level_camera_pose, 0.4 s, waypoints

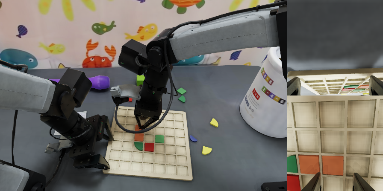R 28 487 386, -17 98 -12, 8 13 99, 35. L -64 500 291, 53 85 2, 2 -4 100, 79. Camera 521, 5 70 71, 100 -6 0
R507622347483598488508513599035 L484625323553585502502496600079

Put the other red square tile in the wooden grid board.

R500612360482598496512506599034 L480630319544590499505499600080
